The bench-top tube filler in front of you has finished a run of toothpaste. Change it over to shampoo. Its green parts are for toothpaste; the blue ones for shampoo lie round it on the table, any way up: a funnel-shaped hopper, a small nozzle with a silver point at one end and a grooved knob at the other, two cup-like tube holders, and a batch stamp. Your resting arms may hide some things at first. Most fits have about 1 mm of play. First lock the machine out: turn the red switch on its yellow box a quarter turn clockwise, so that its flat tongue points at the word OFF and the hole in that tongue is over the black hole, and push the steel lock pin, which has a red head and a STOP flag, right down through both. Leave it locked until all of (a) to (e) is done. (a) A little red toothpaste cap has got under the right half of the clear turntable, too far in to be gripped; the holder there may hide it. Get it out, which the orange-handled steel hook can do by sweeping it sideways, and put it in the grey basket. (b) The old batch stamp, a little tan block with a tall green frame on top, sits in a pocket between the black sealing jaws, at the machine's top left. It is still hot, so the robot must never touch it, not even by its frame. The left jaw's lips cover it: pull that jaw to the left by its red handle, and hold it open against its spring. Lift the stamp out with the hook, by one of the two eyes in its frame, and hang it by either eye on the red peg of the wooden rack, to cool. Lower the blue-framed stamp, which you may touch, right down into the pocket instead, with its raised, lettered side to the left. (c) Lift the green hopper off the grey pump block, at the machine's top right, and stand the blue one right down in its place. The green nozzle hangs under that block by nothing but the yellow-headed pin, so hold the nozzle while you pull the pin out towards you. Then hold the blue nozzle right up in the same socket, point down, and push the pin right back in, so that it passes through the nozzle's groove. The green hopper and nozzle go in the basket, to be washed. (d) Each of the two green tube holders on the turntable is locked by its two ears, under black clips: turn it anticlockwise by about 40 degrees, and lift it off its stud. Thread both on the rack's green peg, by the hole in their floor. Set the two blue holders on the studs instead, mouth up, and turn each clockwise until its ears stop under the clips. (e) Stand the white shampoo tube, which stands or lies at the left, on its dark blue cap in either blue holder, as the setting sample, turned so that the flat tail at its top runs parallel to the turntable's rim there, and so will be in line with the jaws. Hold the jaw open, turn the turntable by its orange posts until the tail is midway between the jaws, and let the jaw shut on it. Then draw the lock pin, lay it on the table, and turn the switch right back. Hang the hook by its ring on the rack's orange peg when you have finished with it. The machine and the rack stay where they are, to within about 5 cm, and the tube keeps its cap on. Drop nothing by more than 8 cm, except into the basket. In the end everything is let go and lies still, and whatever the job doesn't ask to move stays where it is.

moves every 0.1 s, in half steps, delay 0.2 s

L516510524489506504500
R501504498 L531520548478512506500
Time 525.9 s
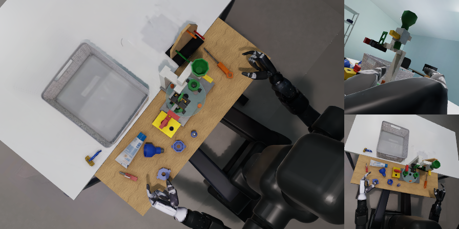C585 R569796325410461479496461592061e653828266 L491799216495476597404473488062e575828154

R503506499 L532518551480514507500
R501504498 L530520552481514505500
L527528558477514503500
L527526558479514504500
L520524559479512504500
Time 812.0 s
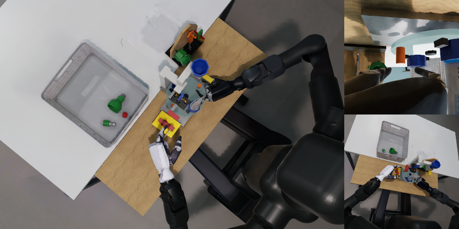C585 R531820309427557539452498412037e630789338 L503792262559520578426474562056e514812155

L498498525504500471500
L499498522503500477500
L498498519502498479500
L499496517503498482500e481488509
L497494516503498482500e473480506
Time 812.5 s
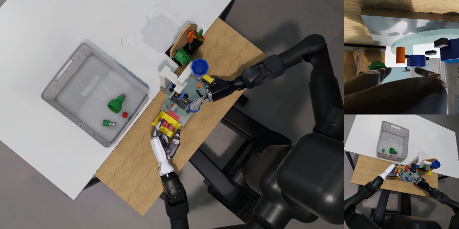C585 R531820309427557539452498412037e630789338 L501791267560501580420492560056e513813160

L500500515500502485500
L500500511499500491500
L499500506
Le488488497
Le486488496
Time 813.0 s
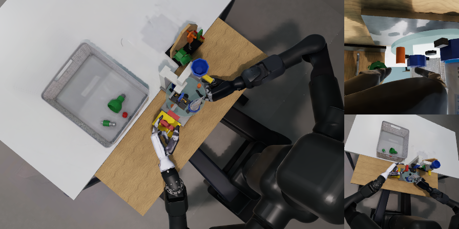C585 R531820309427556539452498412037e630789338 L500791270558493581419500558056e511812162

hold
hold
hold
L510498511
L518496523502502501500
L521498533
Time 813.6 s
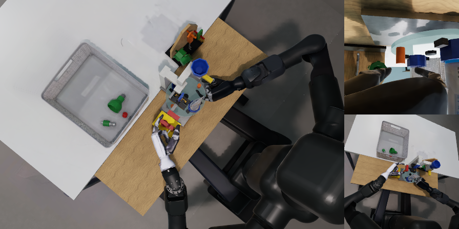C585 R531820309427556539452498412037e630789338 L501791271558493581419500558057e510811163

L520498535e473482528
L511498524e465472515
L507498509
hold
L498502499498500499460
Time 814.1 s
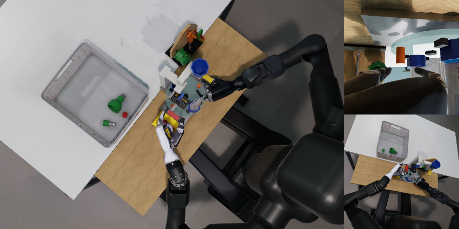C585 R531820309427556539452498412037e630789338 L505790276559492580420499559057e507810167

L500502500498500499460
L500500500500500500460
L500502500498500499460
L500502500498500499460
L494502493
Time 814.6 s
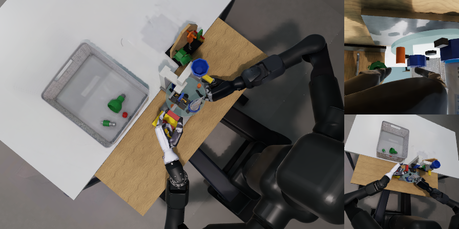C585 R531820309427556539452498412037e630789338 L504790276559492580419500559046e506809167

L490502487
L489500484
L492502488e476468481
L492502488e471462481
L490502487
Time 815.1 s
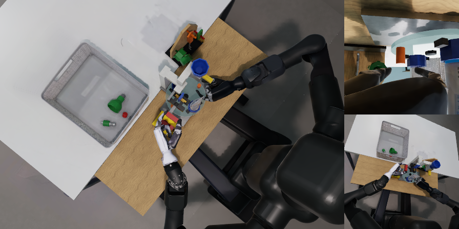C585 R531820309427556539452498412037e630789338 L503790274559491580419500559046e505807165

L490500487
L492500488
L494500493e487480490
L497502497e487482494
L495502496
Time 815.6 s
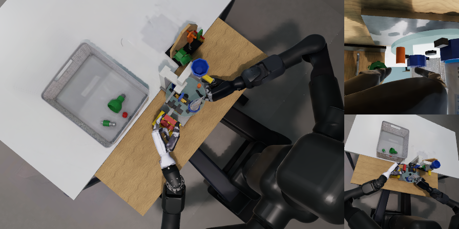C585 R531820309427556539452498412037e630789338 L501790273559492580420500559046e501802162

L497500497
L497500497
L495502496
L495502496
L495500496
L495500496
L495502496
L495502496
L495500496
L497500497
R489512504 L495500496
R481522509 L497502497
R474528510 L497502497
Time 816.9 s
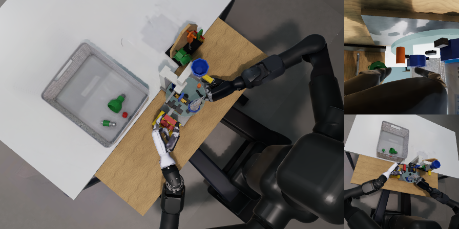C585 R530820310427557539452499412037e630789338 L501790273559492580420500560046e500800162

R474528510 L495502496
R483518504 L497500497
R492506499 L497500497
R497498497500498500470 L497502497
R499500497500500500470 L495502496
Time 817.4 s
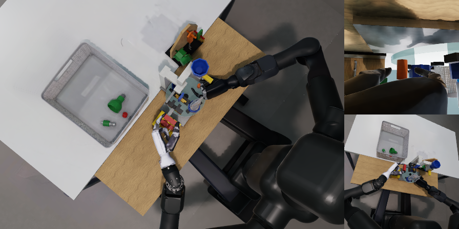C585 R526826312428557539451498413037e627792337 L501790273559492580420500560046e500800162

R501500498500500500494 L495502496
R501500498500500500505 L495500496
L495500496
L497502497
L495500496
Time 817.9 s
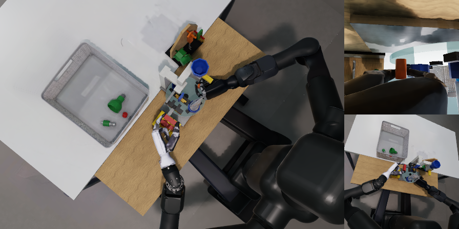C585 R526826312428557539452498413004e627793336 L501790273559492580420500560046e500800162

R512502481 L495500496
R522504464 L495502496
R520500448 L495502496
R517500440 L495500496
R507500438e498532480 L497500497
R501500437496494500500e492534479 L497500497
R498502454496496500500 L495502496
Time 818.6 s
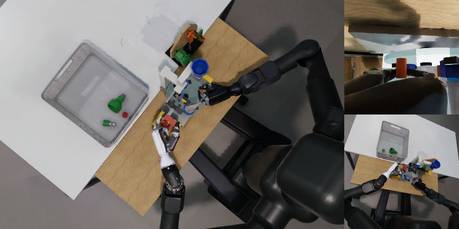C585 R529825303428556541450500413004e627795335 L501790273559492580420500560046e500800162

R494500465 L495502496
R489498469 L495500496
R490496467 L495500496
R491496470 L495502496
R493498475 L495500496
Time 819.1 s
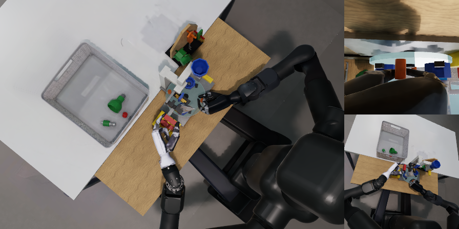C585 R528826296428557540450499413004e625800332 L501790273559492580420500560046e500800162

R492498477 L497500497
R492498479 L495502496
R492498479 L495502496
R493498482 L495500496
R496498485 L495500496
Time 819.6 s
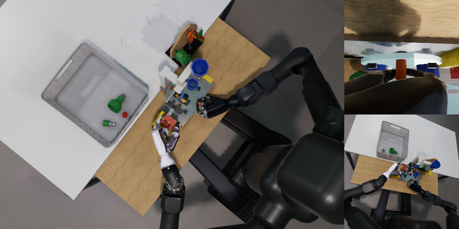C585 R526826293428557540450499413004e623802330 L501790273559492580420500560046e500800162

R498498490 L495502496
R499498493 L495502496
R499498493 L495500496
R499498493 L497500497
R501498494 L497502497
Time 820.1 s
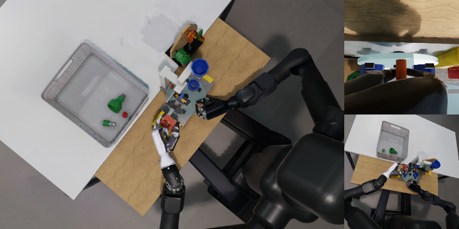C585 R526826292428557540451498413004e622802330 L501790273559492580420500560046e500800162

R500498496 L495502496
R500498496 L497500497
L497500497
L497502497
L495502496
L495502496
L495502496
L501500503
L508498508
L510500513
L509500510
L509500510e486486512
L508500512e484484513
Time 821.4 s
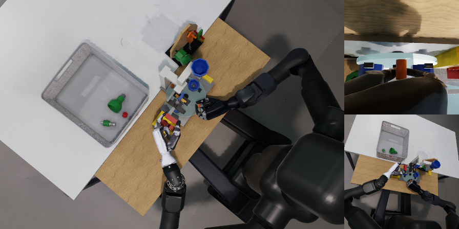C585 R526826292428557540451499413004e622802330 L503790274559492580420500559046e499800164

L510500513
L507500509
L504500506
L503500503e494494504
hold
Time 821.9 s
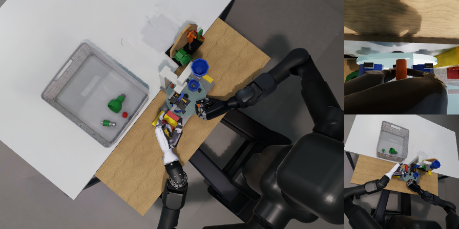C585 R526826292428557540451499413004e622802330 L504790276559492580419500559046e498799166

hold
hold
hold
R500500500500500500532 L503500499502500501519
R500500500500500500532 L501500498502500501519
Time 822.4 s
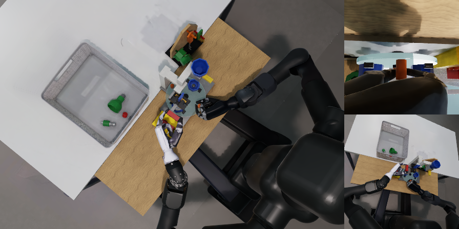C585 R526826292428557540451499413004e622802330 L504790276559492581419500559046e497798166

R499504506501502498517 L500500500500500500515
R498508514503504499506 L500498500500500500505
R498506514
R500504511
R501502509
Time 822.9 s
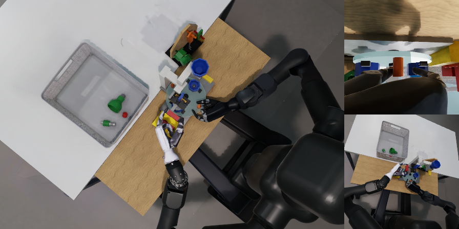C585 R526825290427557538453498412030e621802330 L505790276559492580419500559056e497798166

R500484511 L494500499
R500466511 L492498499
R499452506 L494498498
R499448502 L496498498
R499468502
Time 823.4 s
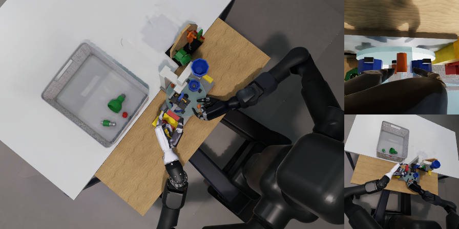C585 R526821291428557539451498413030e621801331 L504790276559493580419500559056e497798166

R499484502 Le493490501
L482502475e494480473
L464506452
L468510462
L477518468497502512479
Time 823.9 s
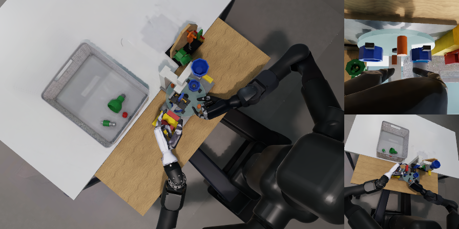C585 R526817291427556539452498413030e620798333 L502790272560492579420499560056e496796163

L490520467498510525479
L486526466498510534492
L487530468498510536500
L491528475498510536500
L492526477498510536500
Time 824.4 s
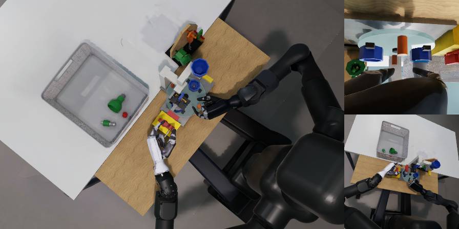C585 R526817291427557539452498412030e620798333 L499794265566506575427481566039e496792155

L493524480498512536500
L493522480498512536500e507504488
L494518484499510539500e510510491
L493514486502508536500
L497514488502510536500
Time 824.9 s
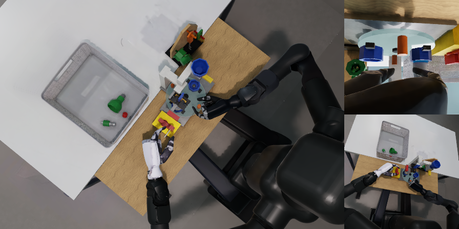C585 R526817291427557539452498413030e620798333 L498799260567532568445460573039e497790152

Re496492505 L498514490501508538500
Re496492505 L497510492499508537500
L496504494501508538500
L498502495503508538500e500502500
L502502496501508538500e500502500
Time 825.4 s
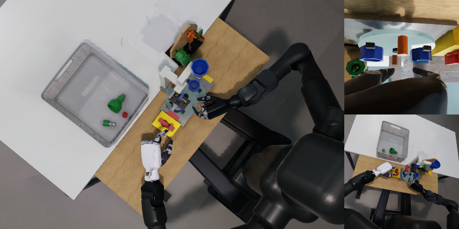C585 R526817291428557539452499412030e620797333 L498804258558553562468445577039e497789152

L503502497502506536500
L505504498501506538500
L505500498501506538500
L506500496501506538500
L504498495501506538500e485466495
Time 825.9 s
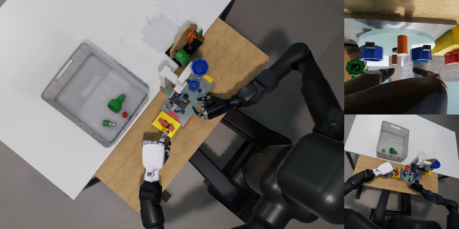C585 R526817291427557539452498412030e620797333 L498806257540570559493438578039e496788151

L506496496501504538500e483460495
L506498496498504540500
L508498497500504539500
L509502495500504539500
L511504496499504539500e491474496
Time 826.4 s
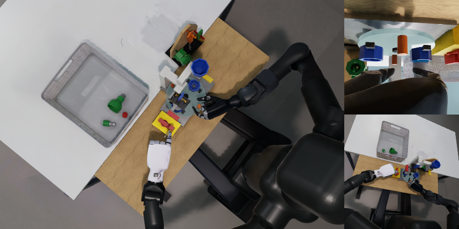C585 R526817291427557539452498412030e620797333 L499806256514580559518440578039e494783150

L511506496498502536500e491472496
L512504497497504538500
L513502499499504539500
L514500504499502537500
L513502506498500536500
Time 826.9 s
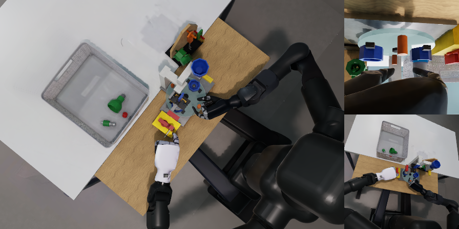C585 R526817291427557539452498412030e620797333 L501807256486581557539451578039e493779149

L514504508497502538500
L517504512497502538500
L518506514498502536500
L519506517498502536500
L518508519498502536500
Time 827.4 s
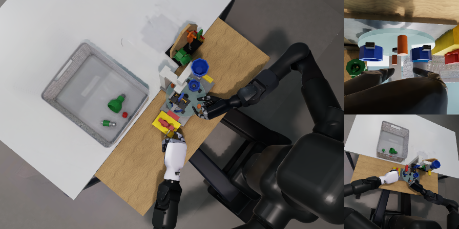C585 R526817291427557539452498412030e620797333 L502809257457572555552471580039e492780152

L519508521497502533500
L520508519497502527500
L519506517498502521500
L515506515496502520500
L513506514496502520500
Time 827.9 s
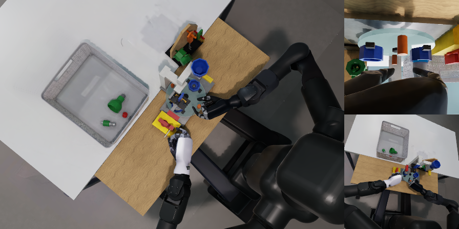C585 R526817291427557539452498412030e620797333 L504810261437558552557489581039e491784158

L514506517496502520500
L513506514497502516500
L511502509499504508500
L507502503
L504502502
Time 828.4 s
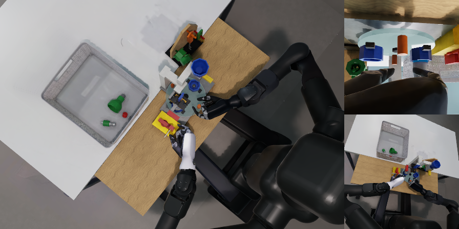C585 R526817291427557539452498412030e620797333 L505812264429549551558500581039e491786163

L504502502
L504502500
L504502500
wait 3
L492510509
L480522515
L474530519497500501500
L474530519
L484518511
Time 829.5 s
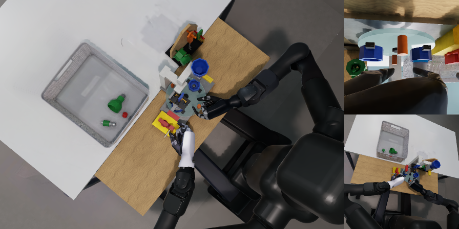C585 R526817291427557539452498412030e620797333 L503815266430549552560501580039e491787164

L492506503
L497500501500500500462
L500500500500500500462
L500500500500500500489
L499500502500500500489
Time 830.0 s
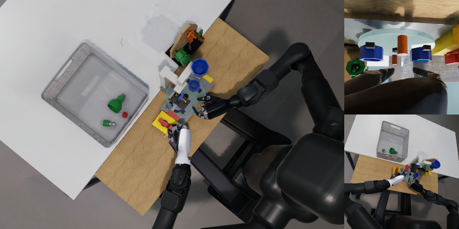C585 R526817291427557539452498412030e620797333 L501817268430549551560502580015e491787166

L500500500500500500489
L498478499
L496460498
L498446499
L497442501
L497462501
L496480500
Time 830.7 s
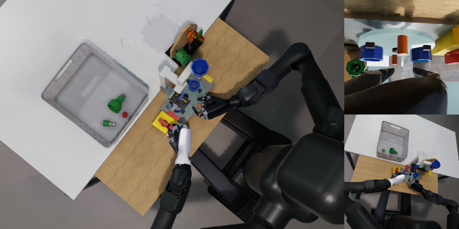C585 R526817291427557539452498412030e620797333 L502810268431551551560502580015e489784166

L496496498
L496498498
L496498498
L496498498
L496498498
hold
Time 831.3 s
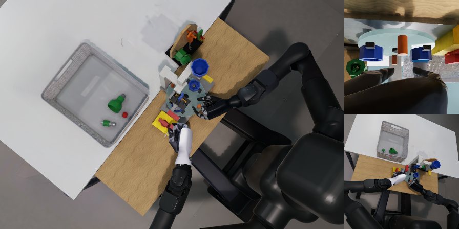C585 R526817291427557539452498412030e620797333 L501808268430549552560502580015e488782166

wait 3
L500498496497488486490
L498498490497478472490
L499492493498478469490
L501492494498478469490
L498492495498478469490
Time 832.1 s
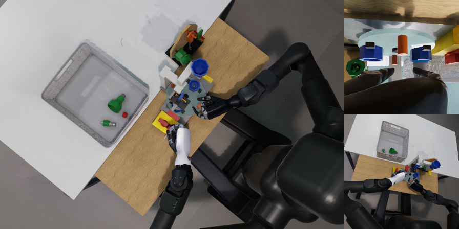C585 R526817291427557539452498412030e620797333 L500808266433562541549496587015e488782166

L500494496499480467490
L498496495501478468490
L498498495501478468490
L500502496499480467490
L497502497497480466490
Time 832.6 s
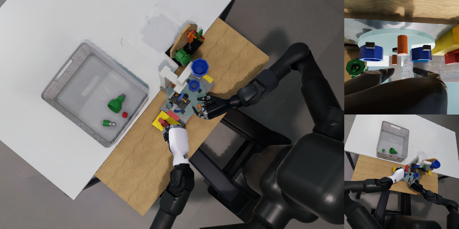C585 R526817291427557539452498412030e620797333 L499807263447580527528487595015e489783167

L498504495497480466490
L499504493499480467490e515534500
L497508488498480464490e519540495
L496514485499480462490
L491518481498480464490
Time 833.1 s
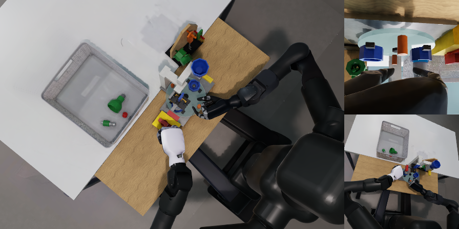C585 R526817291427557539452498412030e620797333 L499808261470594517508485599015e490787167

L488520477498480464490
L482526471496480463490e527534472
L474530465496482463490e529536467
L466540462500482461490
L457546458499482462490
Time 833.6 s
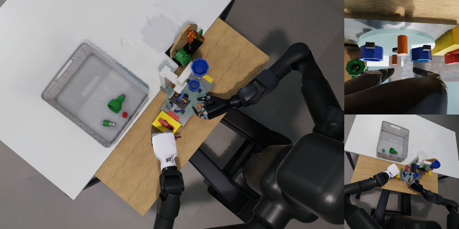C585 R526817291427557539452498412030e620797333 L496812255500599512488488599015e494792162

L445550455498480464490
L441550455497482466490
L453540467497486477490
L452538470499488478490
L455540472503490473490
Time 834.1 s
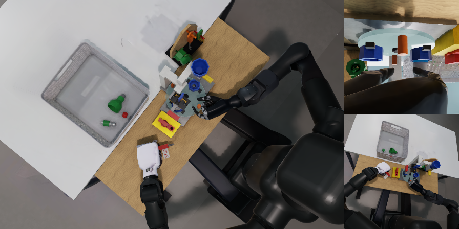C585 R526817291427557539452498412030e620797333 L486822246527595513473495596015e499794154

L447542471500486476490
L458540475499490482490
L470534483499494487490
L479530489500494489490
L485526494499496491490
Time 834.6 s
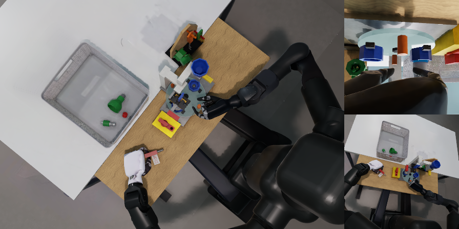C585 R526817291427557539452498412030e620797333 L477830240543589516467499594015e500795153

L493518497501498492490
L496518498
L499518502
L501520503
L504520502e498496499
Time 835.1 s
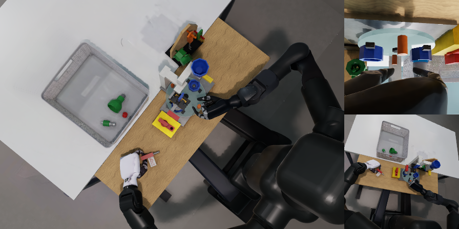C585 R526817291427557539452498412030e620797333 L474834239547587517465500594015e500796154

L504520502e496494498
L503518499
L498508499
hold
hold
